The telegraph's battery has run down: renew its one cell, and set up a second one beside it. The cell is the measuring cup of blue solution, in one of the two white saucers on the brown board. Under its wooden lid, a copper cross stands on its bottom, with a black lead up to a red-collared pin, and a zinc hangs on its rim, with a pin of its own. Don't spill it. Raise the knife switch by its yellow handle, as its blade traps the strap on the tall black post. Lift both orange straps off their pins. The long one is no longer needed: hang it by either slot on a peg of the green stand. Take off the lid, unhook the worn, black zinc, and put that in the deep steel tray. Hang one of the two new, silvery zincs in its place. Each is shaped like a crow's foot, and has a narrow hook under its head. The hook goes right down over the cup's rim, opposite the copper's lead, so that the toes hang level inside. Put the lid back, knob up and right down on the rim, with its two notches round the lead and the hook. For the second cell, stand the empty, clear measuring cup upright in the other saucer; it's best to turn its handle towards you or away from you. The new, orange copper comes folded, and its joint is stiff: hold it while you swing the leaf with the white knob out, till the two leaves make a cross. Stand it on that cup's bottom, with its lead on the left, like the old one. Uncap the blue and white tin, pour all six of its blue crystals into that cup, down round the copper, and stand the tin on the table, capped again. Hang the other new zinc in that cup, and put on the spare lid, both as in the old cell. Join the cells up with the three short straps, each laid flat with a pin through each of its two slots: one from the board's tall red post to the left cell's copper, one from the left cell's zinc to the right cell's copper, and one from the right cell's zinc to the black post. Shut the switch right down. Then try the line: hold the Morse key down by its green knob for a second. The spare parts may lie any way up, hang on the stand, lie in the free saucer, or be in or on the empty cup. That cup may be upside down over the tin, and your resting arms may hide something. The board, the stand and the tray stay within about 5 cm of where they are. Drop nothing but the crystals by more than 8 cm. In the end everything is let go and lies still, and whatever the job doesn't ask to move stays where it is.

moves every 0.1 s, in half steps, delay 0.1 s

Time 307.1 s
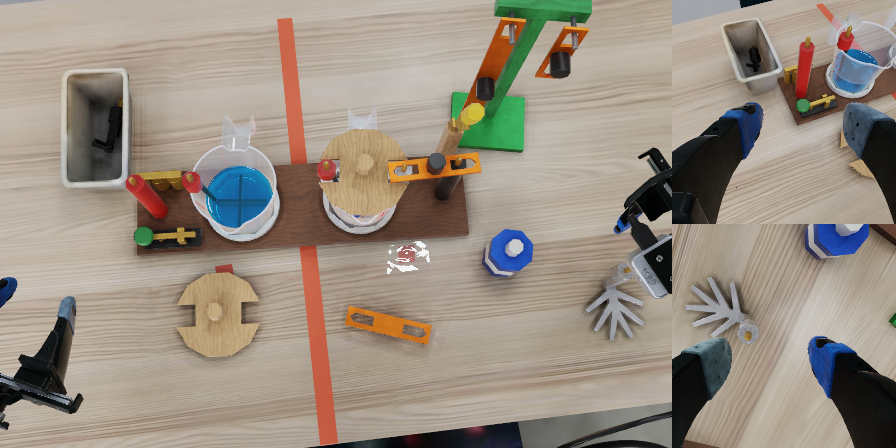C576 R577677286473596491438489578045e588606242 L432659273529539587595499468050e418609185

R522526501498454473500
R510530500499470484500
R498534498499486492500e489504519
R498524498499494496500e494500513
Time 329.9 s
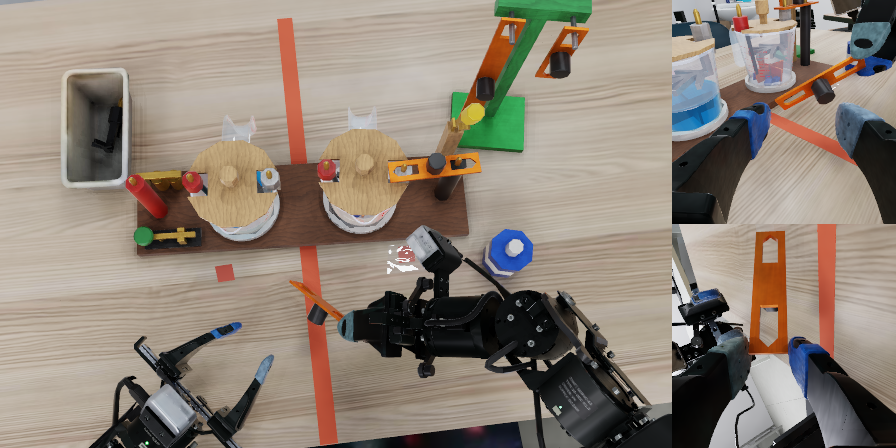C576 R502683269418556505556583493021e568636222 L478685265571494570570507429040e441640203

R465478507456528511490
R467478505460526510490
R471480504466520509490
R475482504472516510490
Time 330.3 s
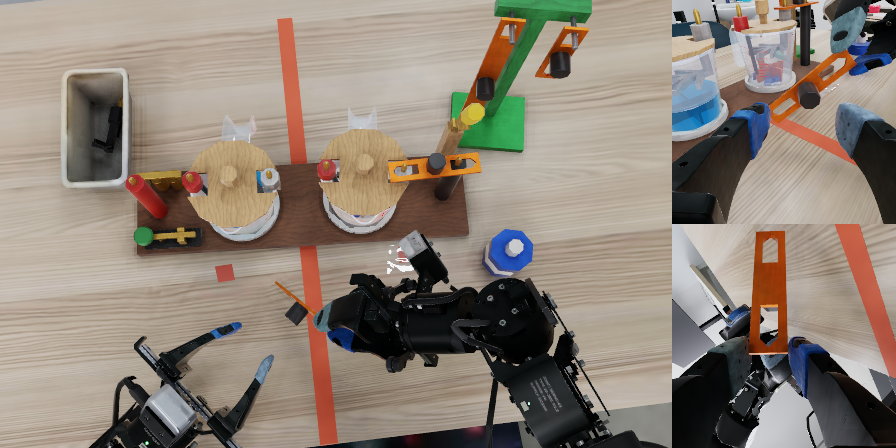C576 R495681269415553503546576453021e558641218 L478685265571494570570507429040e441640203

R485488504487508506490e471508493
R493492503e483504495
R497494504
R498496502
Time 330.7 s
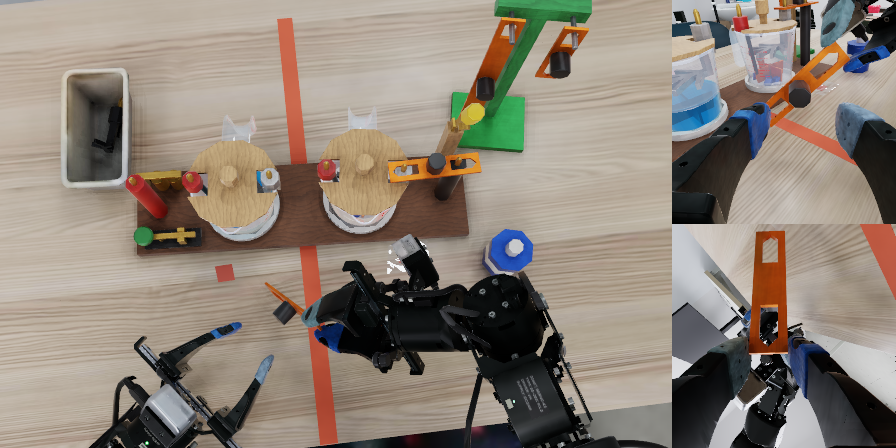C576 R493680270414551503542574447021e554642217 L478685265571494570570507429040e442641203

R498496502
R498496502
hold
L512506512500502498500
L522514526
L531508533503502496500
Re473504490 L533502534
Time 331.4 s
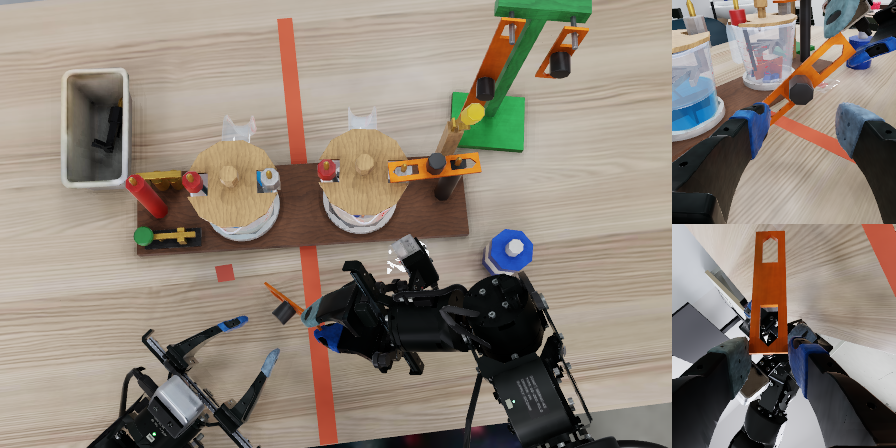C576 R493679270414551503542574447021e553642217 L481687269572494569569506428040e444642207

Re465506489 L526500526
R498496502 L521498520
L514498512
R502504498 L509498507
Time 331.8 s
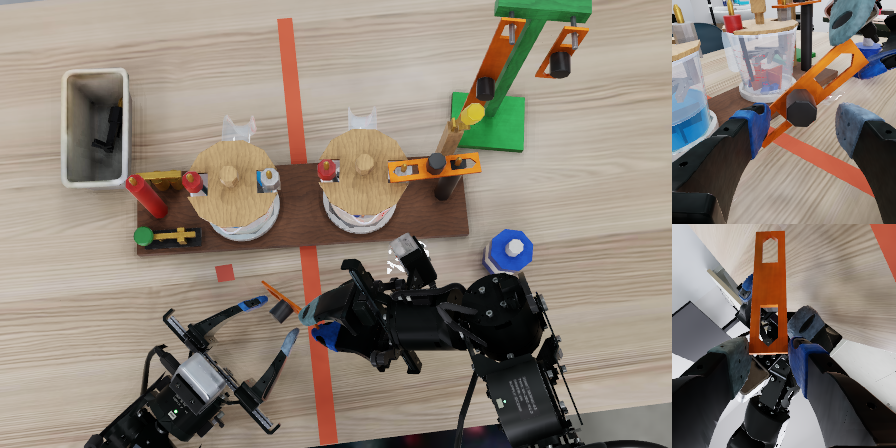C576 R493679270414550503541574447021e549643216 L485687273572493569569506428040e447643211

Re479502495 L504500503500502498460
Re479502495 L504500501500502498460
L502500500500500498476
L502500500498500498483
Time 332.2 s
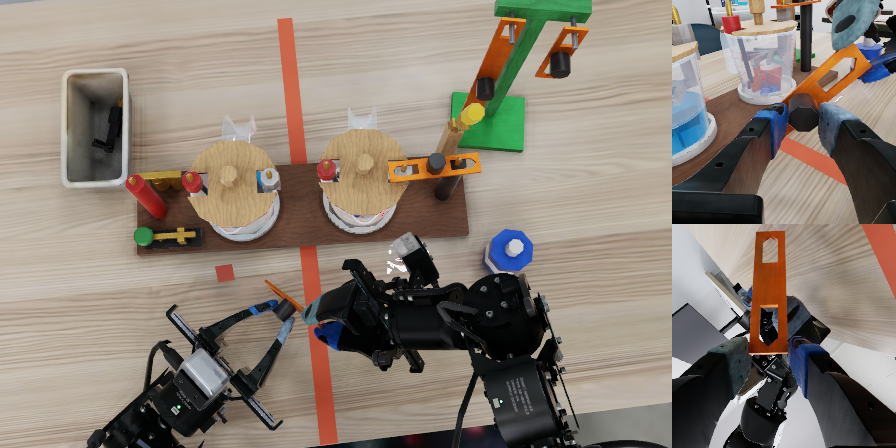C576 R493679270414551504542574448021e548643216 L485687273573492568569507428018e447643212

L502500498498500500483
L502498498500500500483
hold
hold
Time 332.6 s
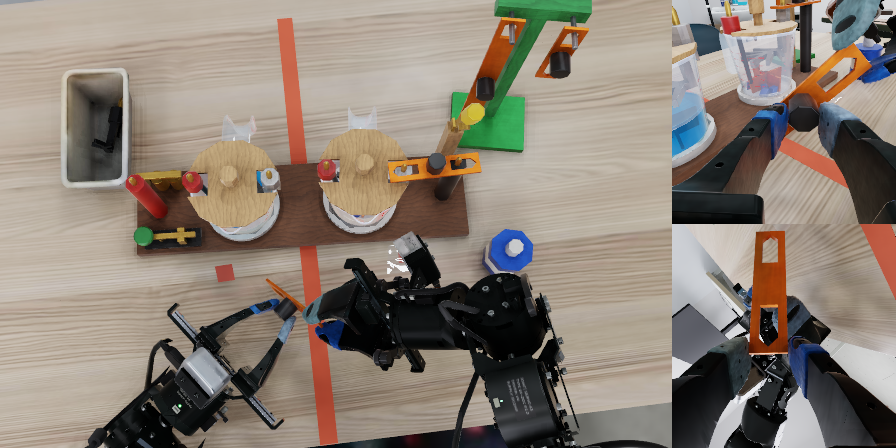C576 R494679271414551504542574448021e548643216 L485687274573492568569507428018e447643212

hold
hold
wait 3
R500498500500500500519
R500500500500500500519
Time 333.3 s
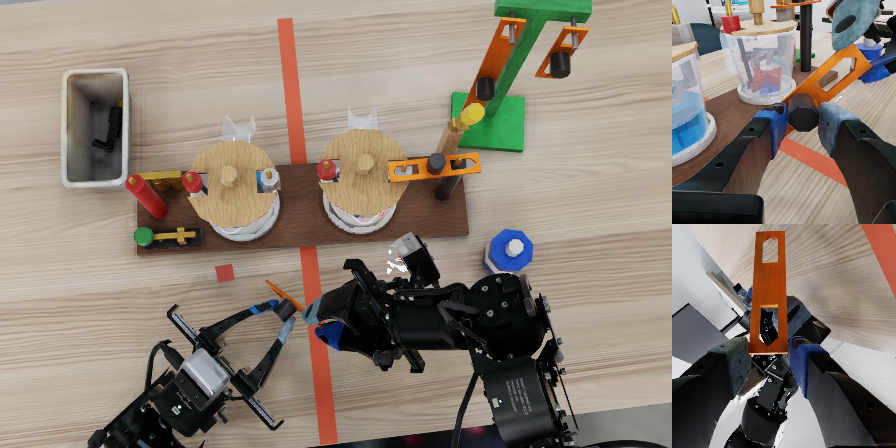C576 R493679270414551503542574448024e547643216 L485687273573492568569506428018e447643212

R502502500500500500515
R504502501
hold
hold
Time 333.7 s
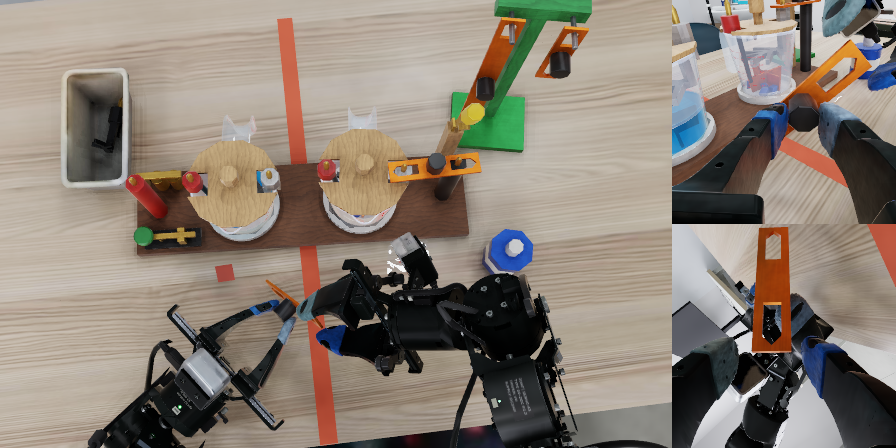C576 R493679270414550503541574448037e548643215 L485687273573493568569506428018e447643212

hold
R520490499
R541478498
R556470503503502496500
R560468503507500495500
R559474511524496488500 L491492503491500509490
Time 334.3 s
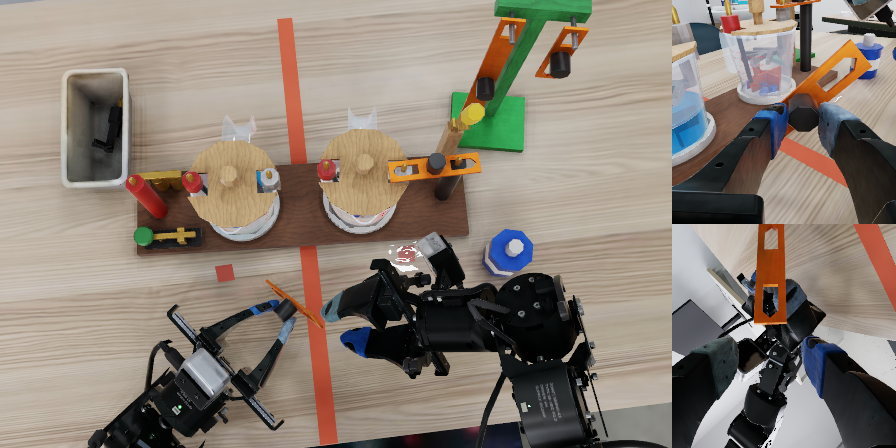C576 R502674270414551503543574449037e553642214 L485687273573493568569506428018e446642210

R558482519540494478500e523490485 L481484505479498517490
R559484523549492473513e521490481 L463466506469496528490
R561482526551492472512 L455462505462498537490
R562484528553492470507 L454450507462500539490
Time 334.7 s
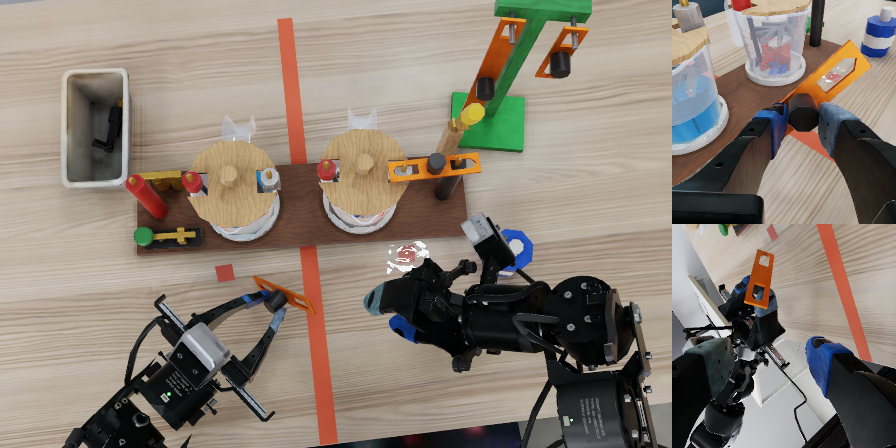C576 R514670273423562516558578476047e558640210 L480684276569523568570503428018e438638202

R562482528555492470500 L453450513459500540490
R563482526553492472500 L456450523461500541490
R563480524551492472500 L454448533463500541490
R563480524551492472500 L453442553466500539490e467488580
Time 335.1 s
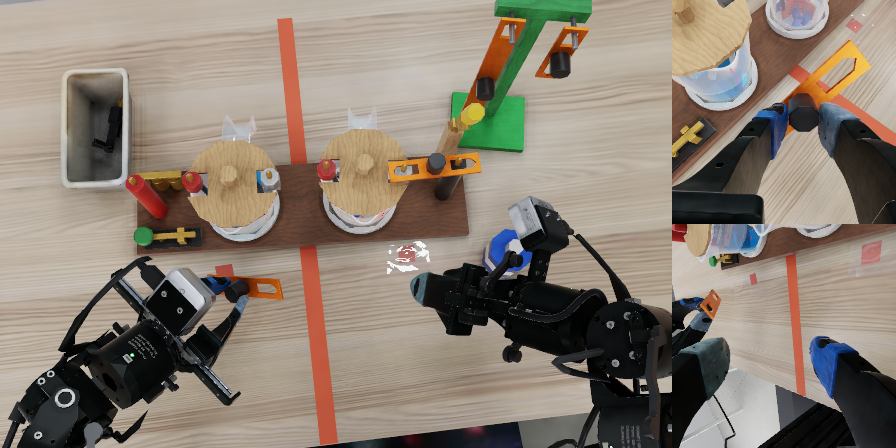C576 R526667278434566537573568508048e563636206 L471677278556564553570497429018e430633203

R561480524553492472500 L451440569468500539490e477488610
R561480524553492472500 L446440589467500541490
R561478522551492472500 L446438601467498541490
R561478522551492472500 L451436604470496538490
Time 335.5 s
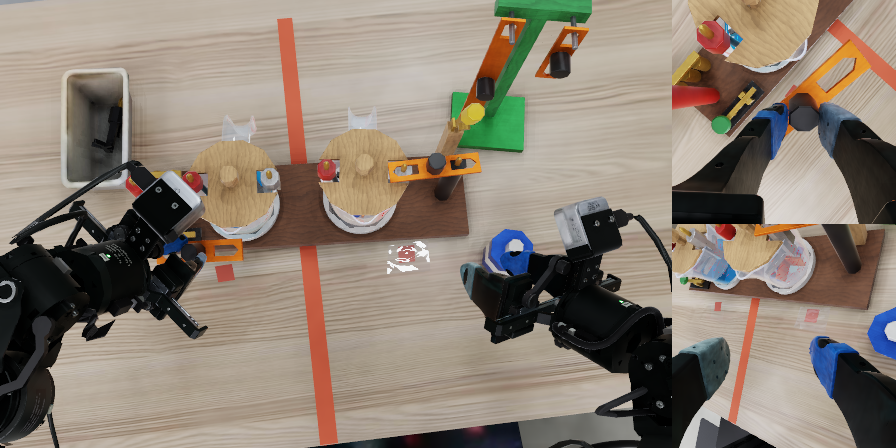C576 R537662283444559557583543536048e566632200 L460668290533590529571496430018e429630224

R561480522551492472500 L458436601470496534490
R558486519544494475500e518480487 L472460579480498525490e522432607
R552488516540496478500e524478492 L485486556487500516490e513442571
R541492510531494481500 L486514526494500511490
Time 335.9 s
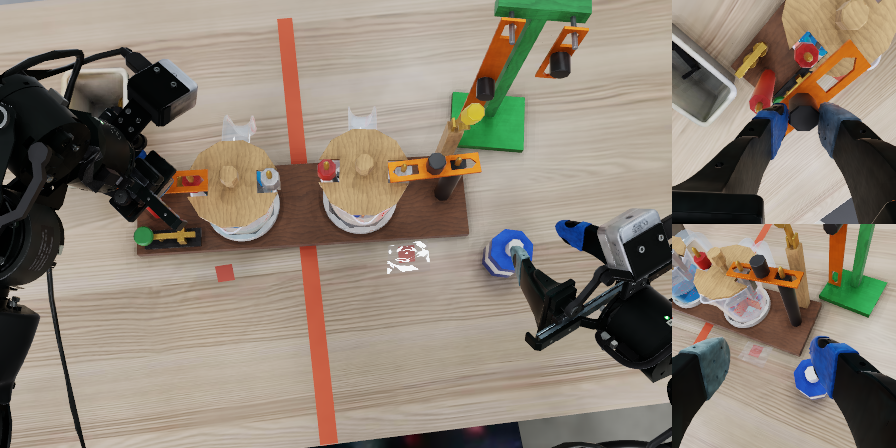C576 R548658287450546574585511551048e568630198 L454662304515598513573497432018e433622244

R533494509525496486500 L492530511
R521498505511498492500e514490500 L500522502
R510500502e516488500 L499514496e496494501
Le494492501
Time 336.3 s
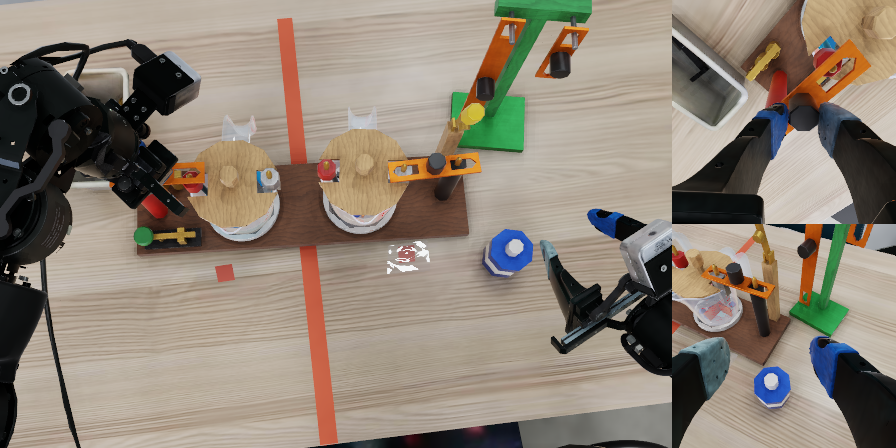C576 R553657288452541577585499553048e570628197 L454667305514598512572498431018e434620247

L492498501
L491496503
L493498503
L496498501
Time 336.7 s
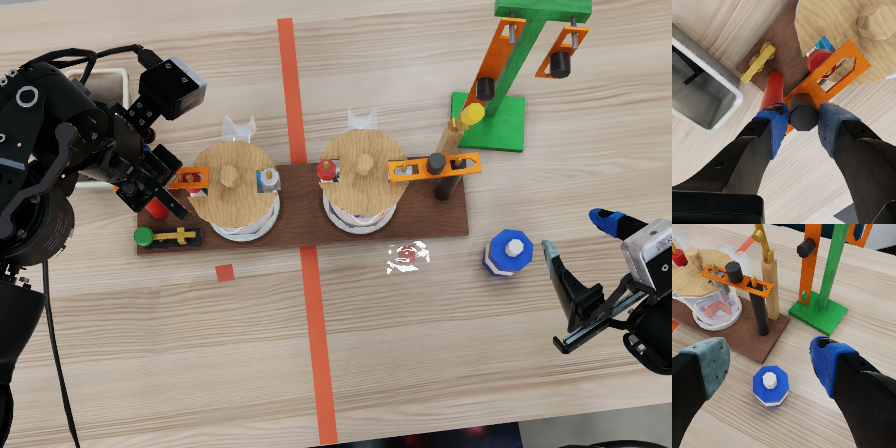C576 R553657288452541577585500553048e571627197 L454667305514598511572498431018e434620247

hold
hold
hold
hold
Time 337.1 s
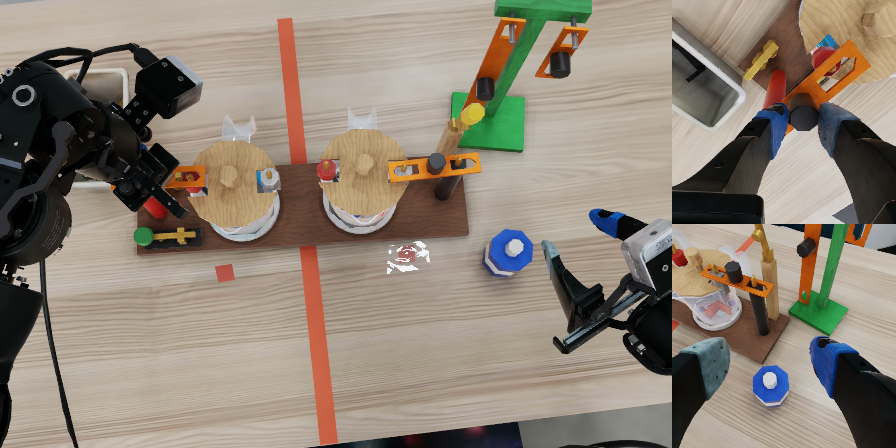C576 R553657288452541577585500553048e571627197 L453667305513598512573498431018e434619247

L500504502500496500490
L501510504500492500490
L502516502
L504520499e497492504
L504518499e493488505
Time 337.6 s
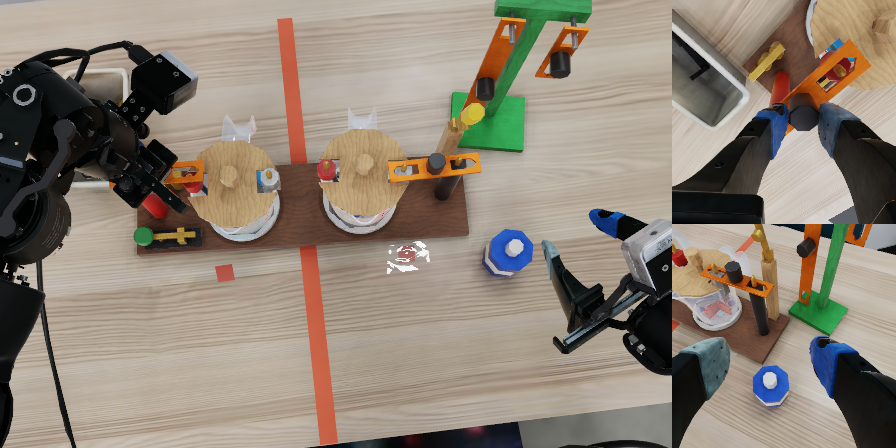C576 R553657288452541577585500553048e571627197 L454669305514598513575498434018e434619247

L496510499
L494502501500500502518
L500500500500500500518
L502502500500500500514
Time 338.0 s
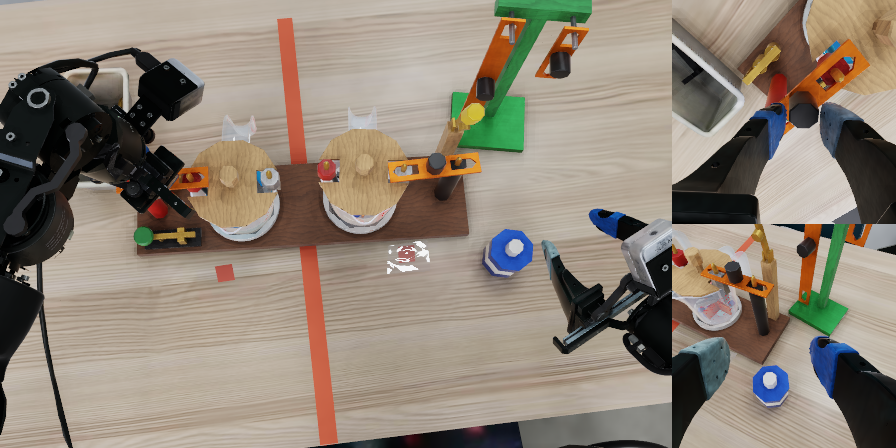C576 R553657288452541577585500553048e571627197 L453670305513598512575499434033e433618248

hold
hold
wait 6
R498498512504510511500 L497480495
R497496522509520522500 L495462493
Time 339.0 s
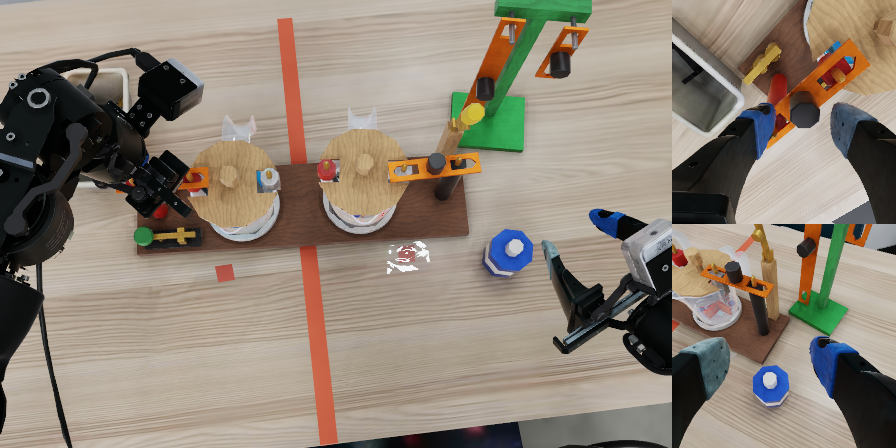C576 R553657289453540579586501551048e569629198 L453670305513599511575498434034e433618248

R493494533515530535500 L493446495
R491494543518536541500e474522510 L490438496
R491494545517538545493e471524516 L482454483515494492500e445474463
R489496543518536543493 L476472472529490484500e426480428
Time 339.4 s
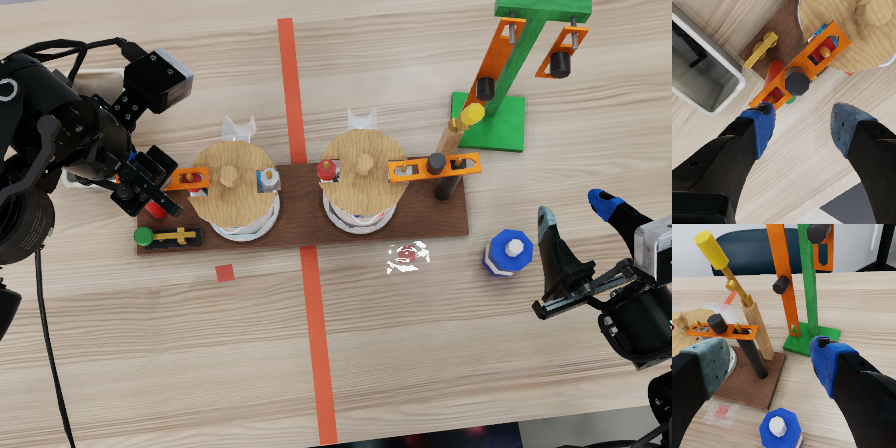C576 R553656296464521591593518533047e563633199 L453661304515598514576498435034e429615245

R491494545519540546495 L449494448537484485500
R491494547517540545500 L448506431542480478500
R491494547517538545500 L446512419540478476516
R491492545519538546500 L442514416538478478516
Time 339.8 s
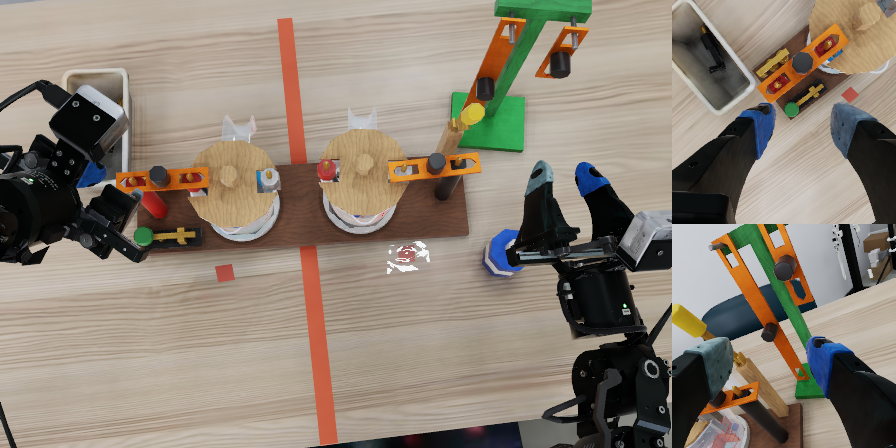C576 R552654306491498600588547508043e551640205 L446657295529581550584504446041e414609222

R493494547518538543500e456518548 L445516414538480480509
R492496549518536543500e465514555 L447518411536480479500
R491494547512522526500 L453520414532480479500
R495496544506510515500 L456524416527482480500
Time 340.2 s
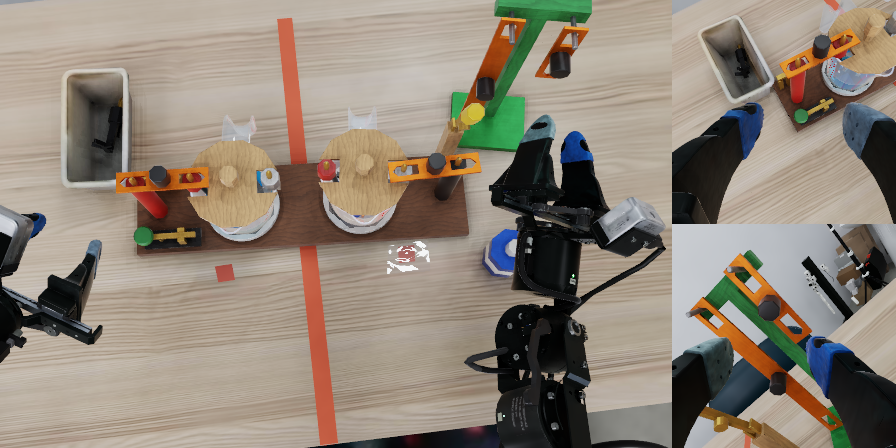C576 R552653315518489598572569495043e543643213 L436656282532552579592504461049e409597205

R500494526503504507500e516502527 L469522437519488485500
R500496510e527500510 L477522452509490491500
R495498503 L490510476505494495500
L496508489
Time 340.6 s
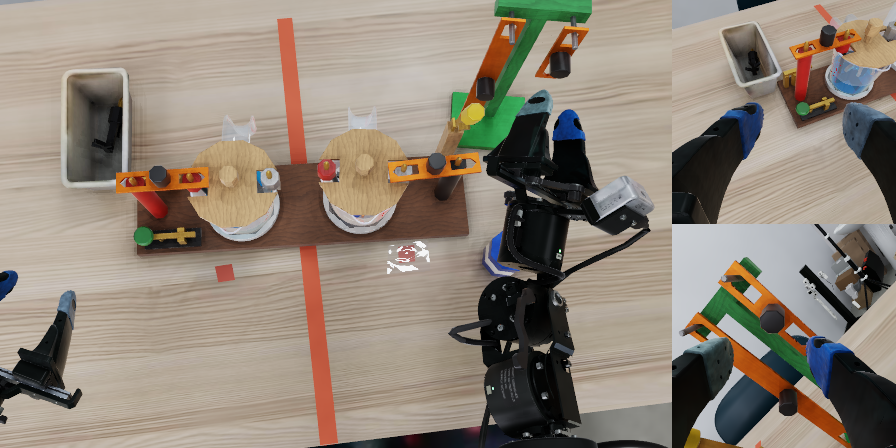C576 R552653318520488597570571495043e544644218 L432658274530539587595500467049e409592204

L499504496
hold
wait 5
R507498519498500500500
R512494538494500499500
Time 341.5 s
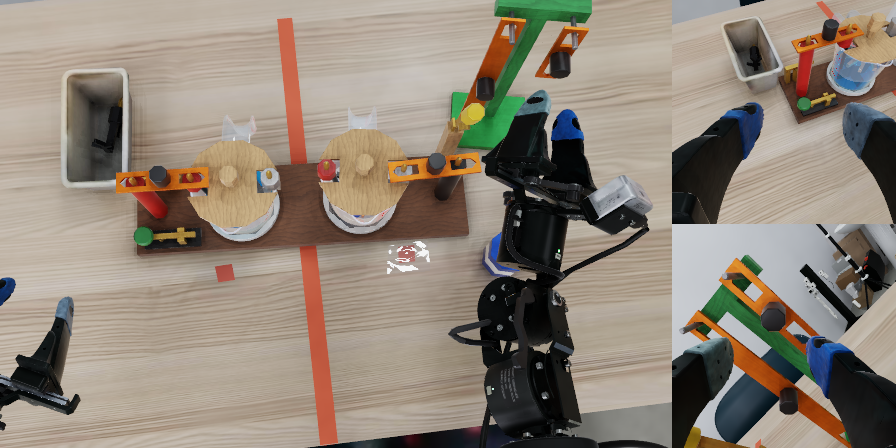C576 R552653319520489597570571494043e544644220 L432658273530540587595500468049e409592204

R511490546
R510490542e520496542
R508496528e522496528
R500496514
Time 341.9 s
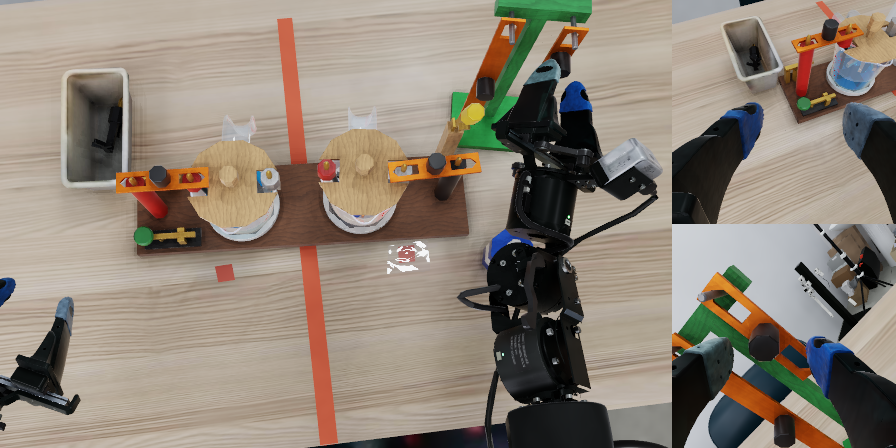C576 R555652327520490597570571492043e546644225 L432659273530540587595500468049e409592204

R497498506500498498460
R497500504500498500460
R498498502500500500472
R498498502500500500483
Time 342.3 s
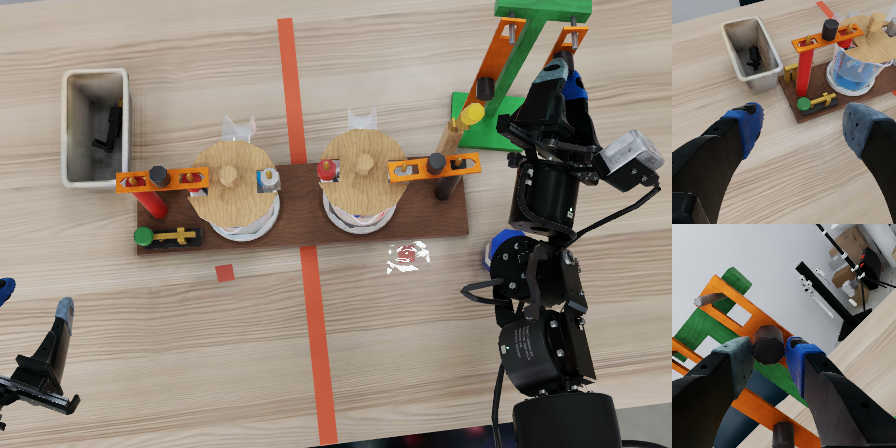C576 R554652327520490598571570493018e548644226 L432659273530540587595500468049e409592204

R498498502500500500483
R500498502502500500483
R498492486
R497488469
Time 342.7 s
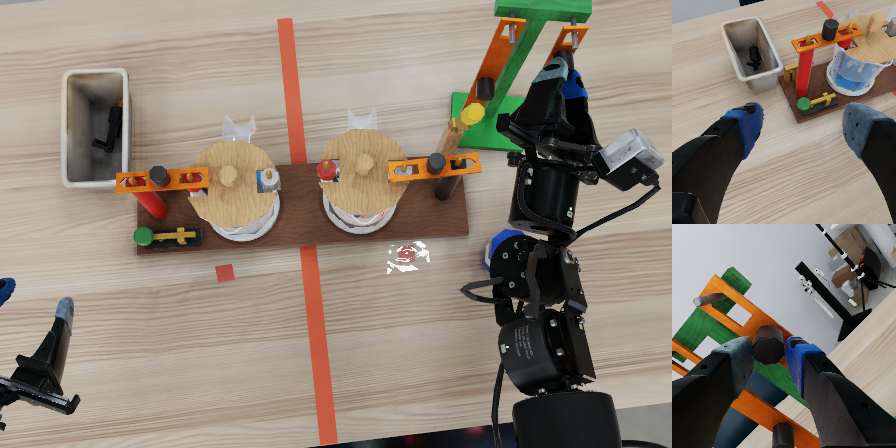C576 R554652327520490598571570492018e548643224 L432659273530540587595500468049e409592204

R495484453
R493480444
R488480448493490493490e534488440
R481482453484480483490e551482445
